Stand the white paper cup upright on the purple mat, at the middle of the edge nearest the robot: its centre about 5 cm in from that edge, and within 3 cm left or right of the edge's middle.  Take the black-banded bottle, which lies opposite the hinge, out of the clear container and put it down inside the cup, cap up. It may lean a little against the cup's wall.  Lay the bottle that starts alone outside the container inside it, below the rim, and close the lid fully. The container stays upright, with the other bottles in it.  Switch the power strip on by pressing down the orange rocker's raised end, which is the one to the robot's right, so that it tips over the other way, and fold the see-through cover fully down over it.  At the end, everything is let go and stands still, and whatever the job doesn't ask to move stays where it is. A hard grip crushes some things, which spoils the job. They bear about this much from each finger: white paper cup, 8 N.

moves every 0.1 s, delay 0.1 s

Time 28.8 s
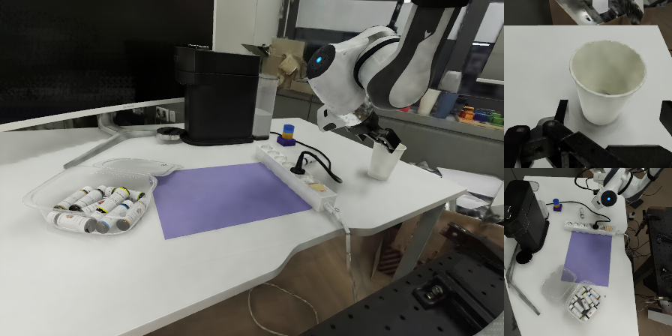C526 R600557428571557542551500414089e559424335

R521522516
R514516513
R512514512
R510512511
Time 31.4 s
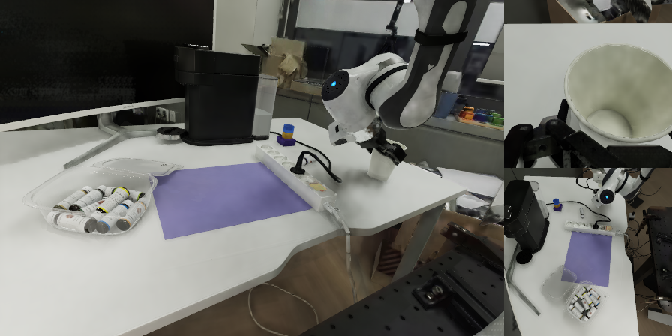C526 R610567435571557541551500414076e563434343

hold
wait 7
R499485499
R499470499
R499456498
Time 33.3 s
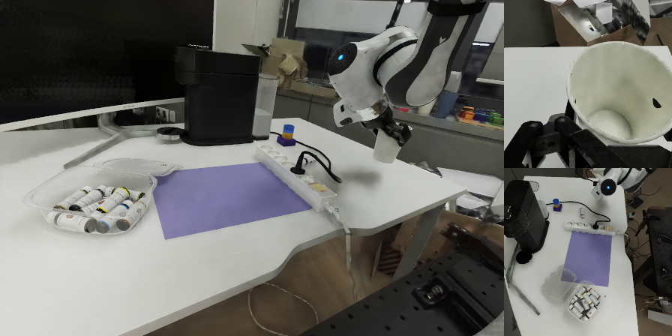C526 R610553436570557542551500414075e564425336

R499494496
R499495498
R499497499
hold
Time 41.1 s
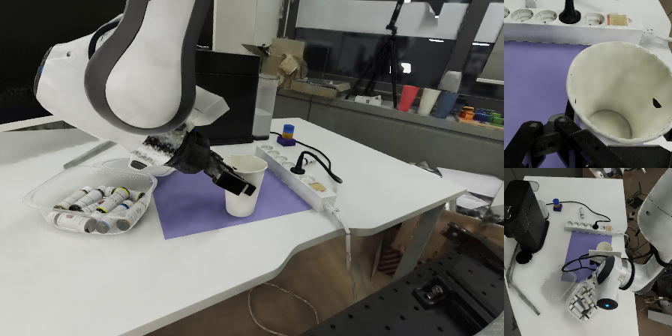C526 R506566371571556541550500414075e520428319

hold
hold
hold
hold
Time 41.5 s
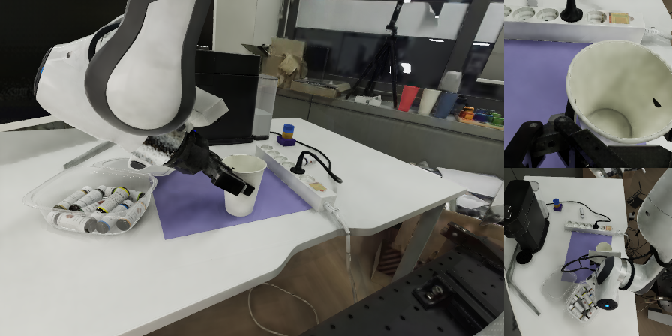C526 R505566372571557542550500414075e520428320

hold
R501500499499500500514
R501499499499500500514
R501499499500500500510
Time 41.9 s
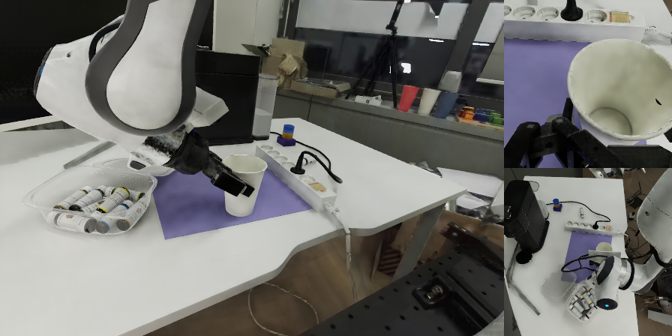C526 R505567372571557541550500414088e520428320

R502499499
R502499499
R502499499
R502499499
R502499499
R502499499
R502499499
R490490493
R478480487
R468464481
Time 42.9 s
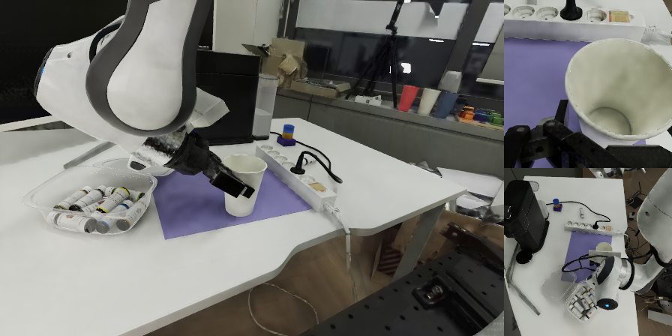C526 R504566371570557542551500414089e520427318

R463450477
R459451477497505503500
R457457478494509507500
R466469484493510508500
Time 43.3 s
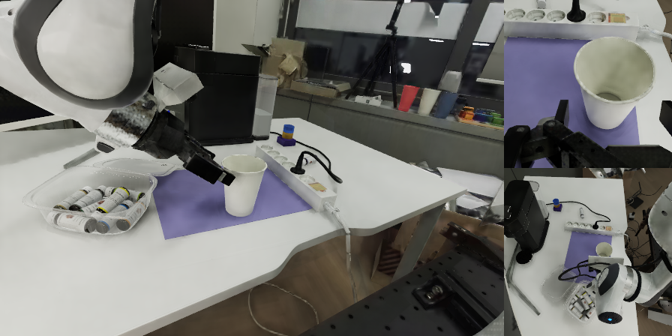C526 R492555365569560541549503413089e520424314

R466484486491512511500
R463497485489515514500
R457507483487517517500
R452511484486517519500
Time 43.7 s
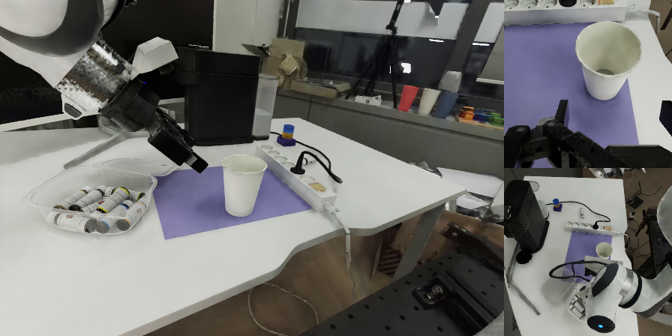C526 R482552361564571529538503408089e522422313

R449514485485518520500
R447516485485518520500
R446517484485518520500
R445518484485518521500
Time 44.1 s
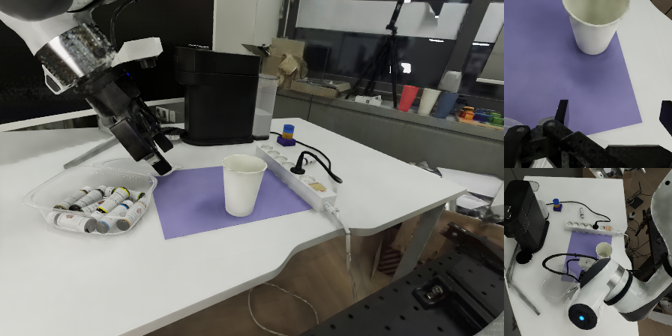C526 R469555358552585511522499402089e522423316

R444517484485518521500
R444516484485518521500
R444515484485518521500
R443514484485518521500
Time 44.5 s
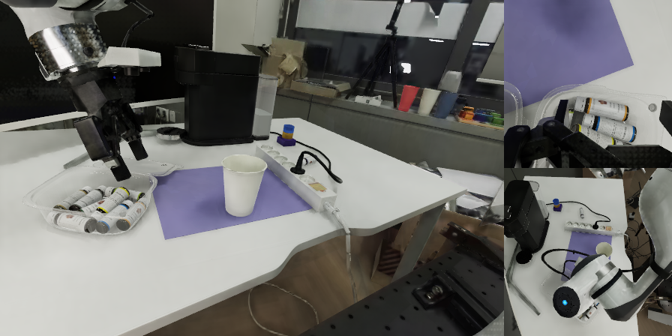C526 R455559354534594494507491401089e523426320

R458510487488513515500
R461509488489512514500
R462508488490512514500
R461507488490512514500
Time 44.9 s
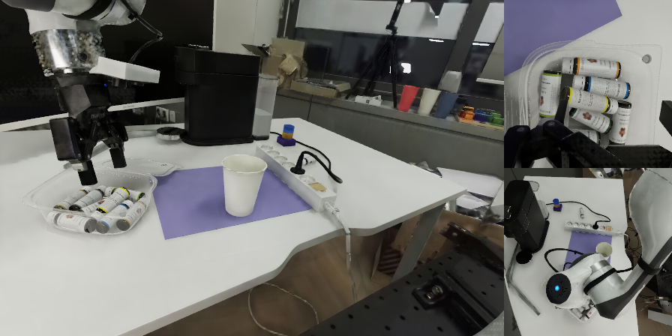C526 R444562351518597483497483401089e523429324

R470504491492509510500
R474503492492508509500
R475502492492508508500
R475502492493508508500
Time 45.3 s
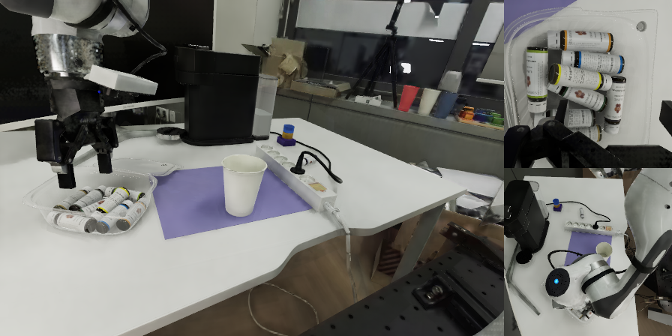C526 R438564349508597478492478403089e524431326

R477502493493507508500
R479501494493506507500
R480501494493506507500
R481500495494506506500
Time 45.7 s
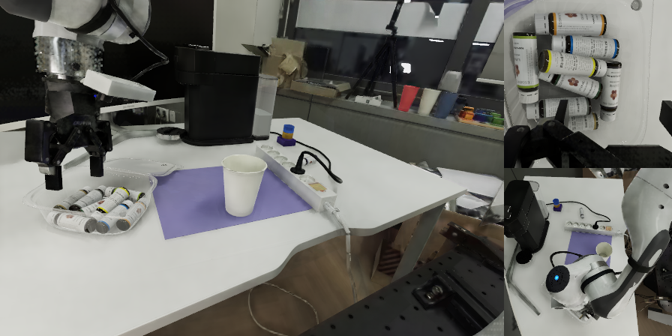C526 R435565348502597475488475404089e524432328

R480500495494506506500
R483500495494505505500
R486499495495504504500
R488498496495503504500
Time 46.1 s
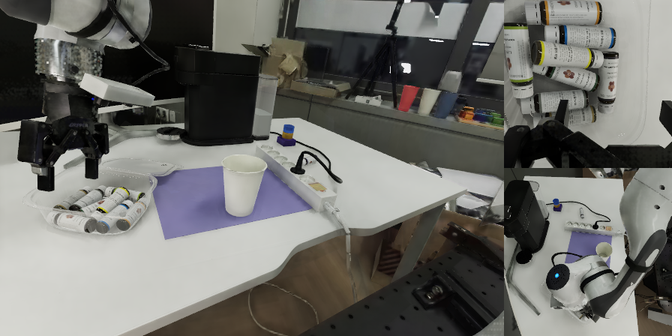C526 R432566347499596473486473405089e524433329

R490498497496502503500
R490497497496502503500
R491497497496502503500
R492498498496502502500
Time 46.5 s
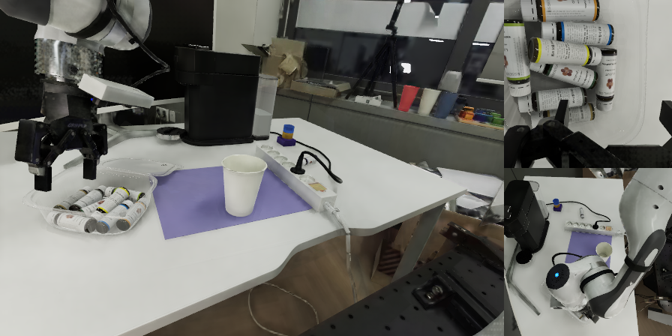C526 R431565347497596472485471405089e524434330

R495499499497501502500
R497500500
hold
hold
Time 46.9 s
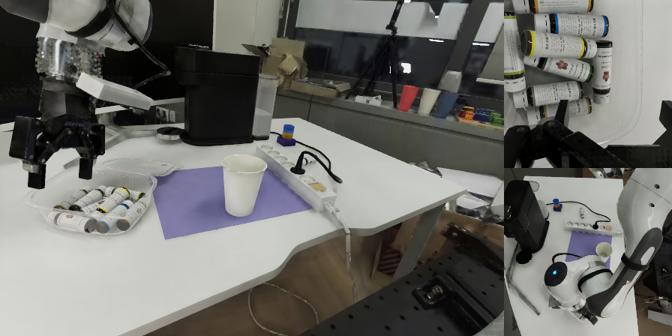C526 R430565347495595469484469406089e524435331

hold
hold
hold
R502500499
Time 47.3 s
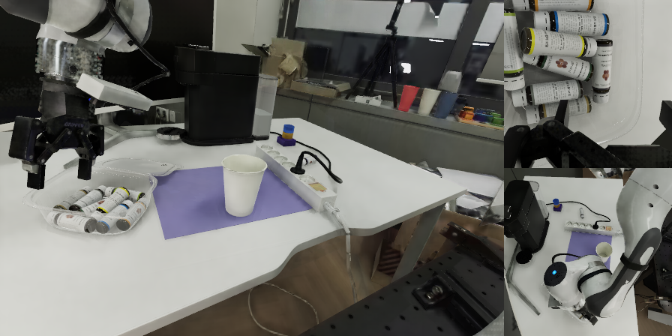C526 R429565347494595469485468406089e524435331

R502500499
R502500499
R502500499
R502500499501500499460
R502500500501500499460
R502500500501500499460
R502500500501500499460
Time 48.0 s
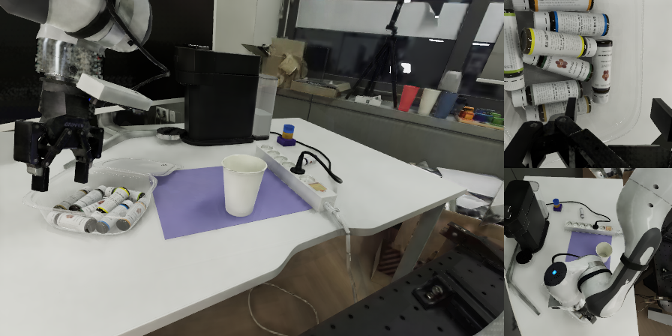C526 R429565347495595469485468406065e524435331

R501499500501500499460
R501499500501500499468
R501499500501500499478
R501499501501500499487
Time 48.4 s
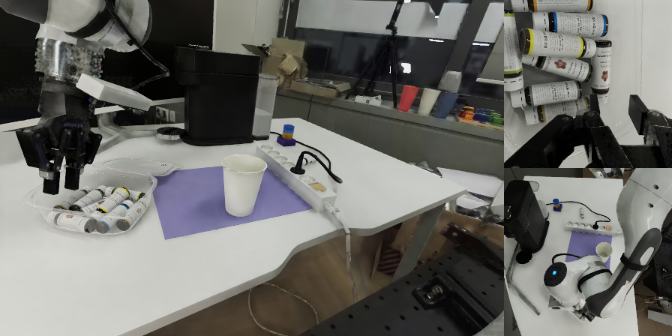C526 R429565346495595469485468406026e524435331

R502499501
R502499502
R502499502
R501499502
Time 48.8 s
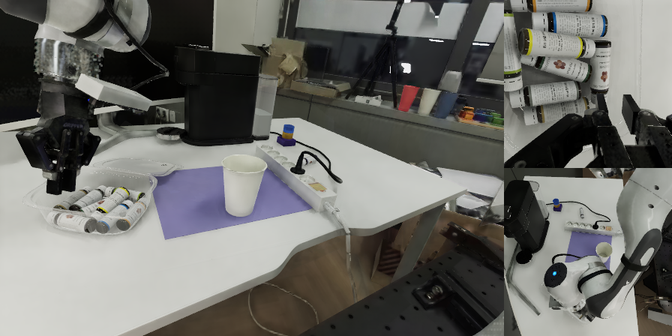C526 R430565346495595469485469406023e524435331

hold
hold
hold
hold
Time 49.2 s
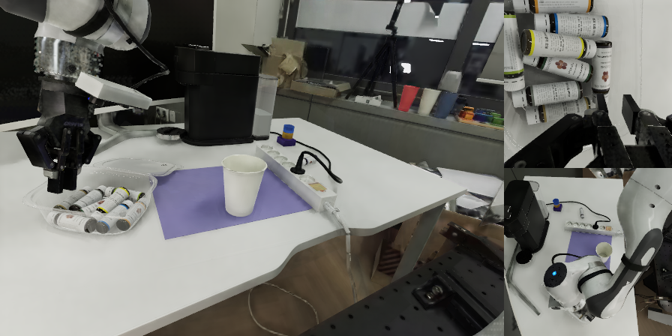C526 R430565346496595469485469406023e524435330

R500509499
R499518497
R498525495
R495529494
R493527496
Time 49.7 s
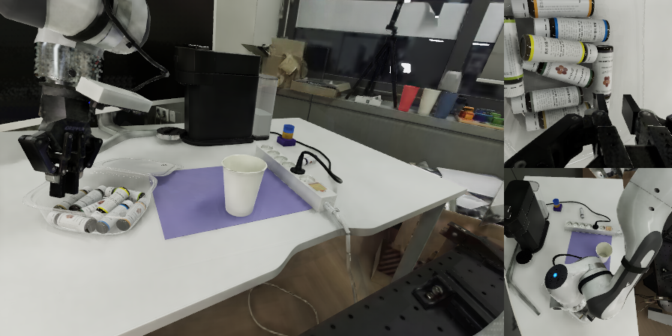C526 R431568345497595469485469406023e523436330

R492525498
R492523500
R492518501
R491517501
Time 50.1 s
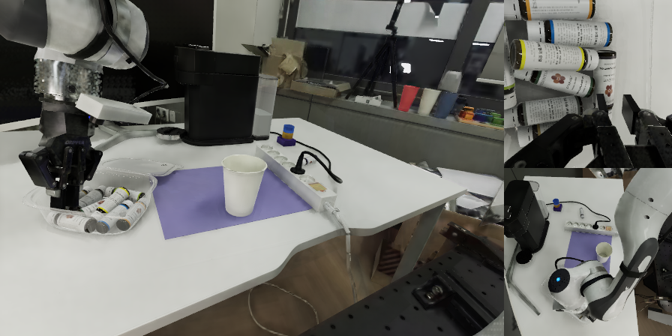C526 R431573344498595469485469406023e521438331

R491517501
R491516502
R491517502
R491518503
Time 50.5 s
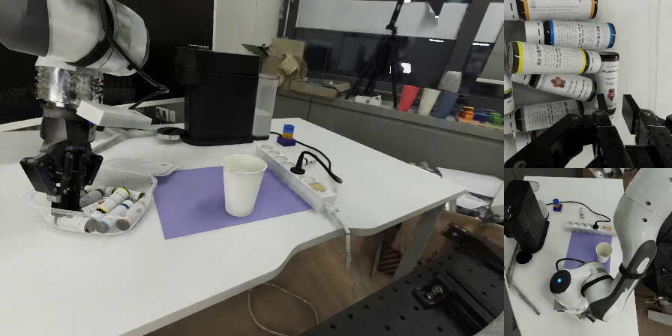C526 R431574344498595469485469406023e521439331

R492518503
R492518503
R492518503
R492517503
R492517503
R494517503
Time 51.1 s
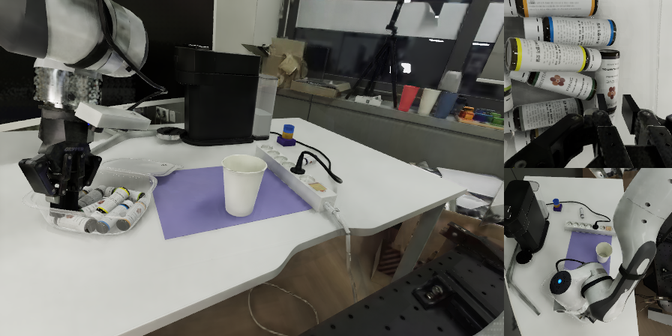C526 R430575344497595470485470406022e520440331

R495516502
R498514501
R498507499
R500500500
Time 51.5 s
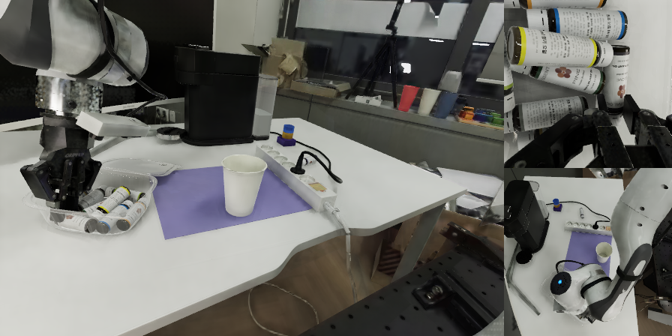C526 R429578345496595470485470406022e520442332

hold
hold
hold
R500500500500500500478
R500500500500500500478
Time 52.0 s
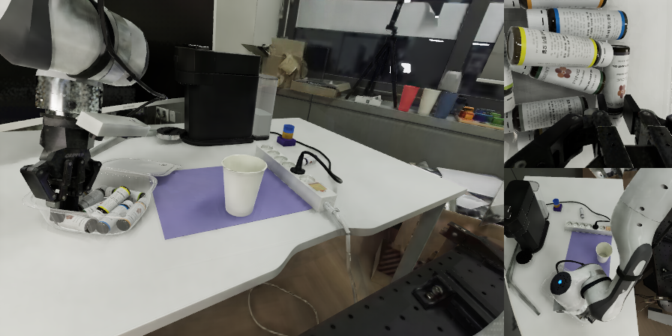C526 R429578345496595470485470406022e520442332

R500500500500500500479
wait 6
R500493500
R500486500
R500474500
R500462500
R501446500
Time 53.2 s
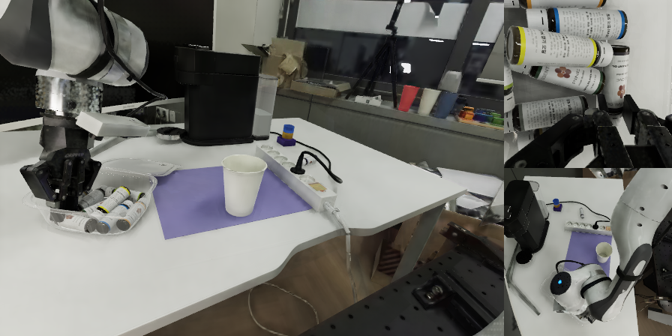C526 R429577345496595470485470406022e520441332

R503432499
R505439498
R507452495
R509468492
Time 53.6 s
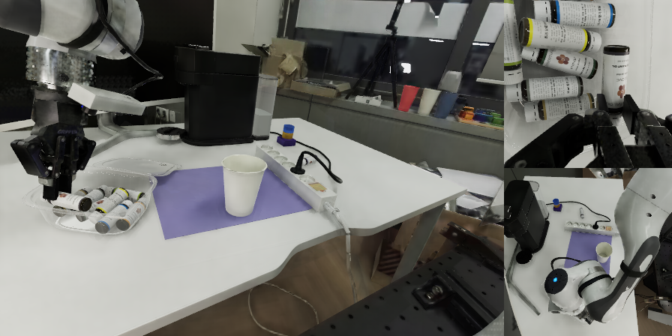C526 R427566347495596473486472405022e522437330

R509478489497501499490
R510481489497501499490
R509481489497501499490
R508481492
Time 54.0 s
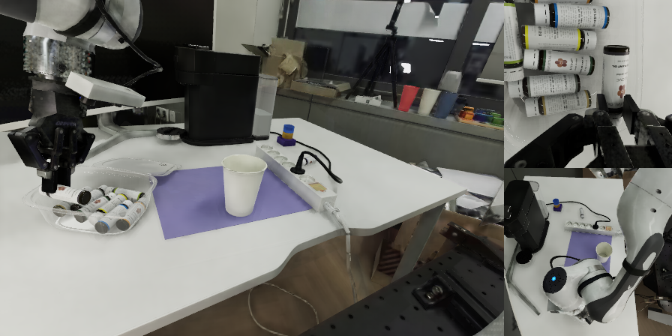C526 R428564346496596471484471406022e523434329

R506483495
R505488498
R503495499
R501500500
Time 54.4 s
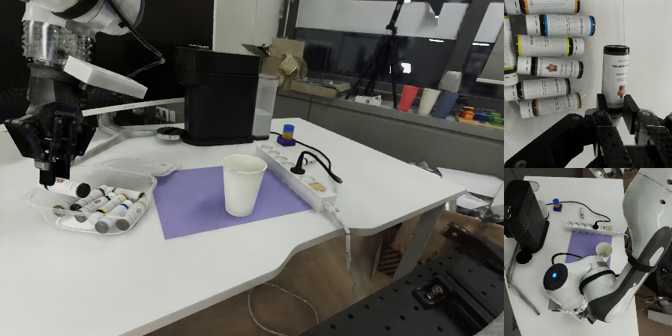C526 R429559344497595471483470406022e525431328

R499503501
R497504501
R496503502
R496503502
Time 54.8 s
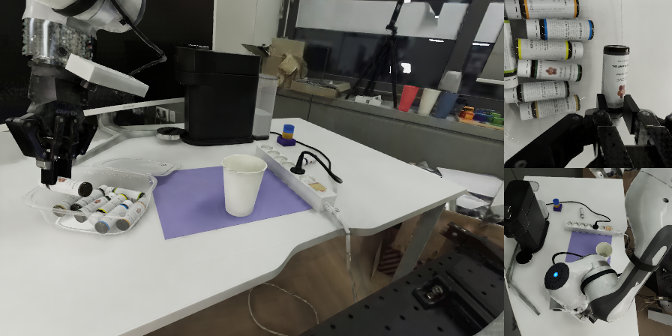C526 R430559344497595470484470406022e525431327

R496503502
R496503502
R496503502
R496503502
R496502502
R496501502
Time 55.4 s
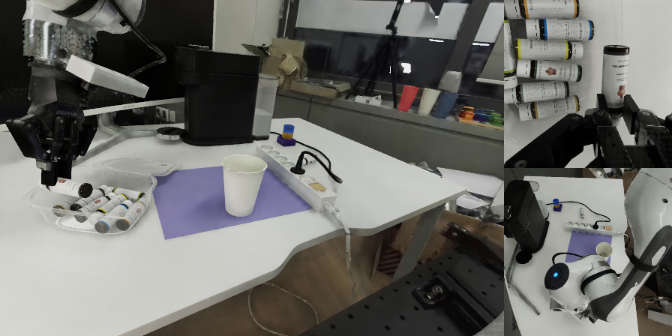C526 R430560344497595470484470406022e525431327

R497501502
R498500501
hold
hold
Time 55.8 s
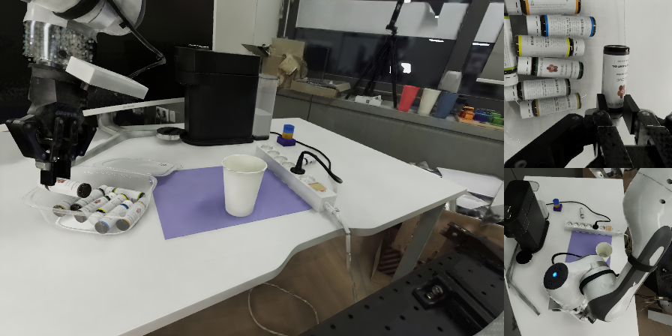C526 R429560345496595470484470406022e525432328

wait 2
R502495493502492501490
R505490486504484502490
R507486480506478503490
R512483476508474502490
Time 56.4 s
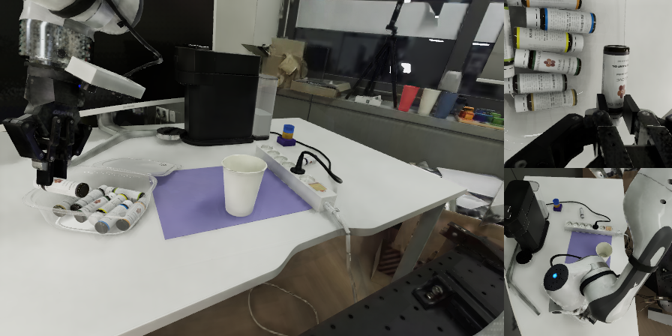C526 R428559342496595470496470405022e525431327

R517482476510473502490
R520483477511472502490
R522486478511472502490
R523489479511472502490
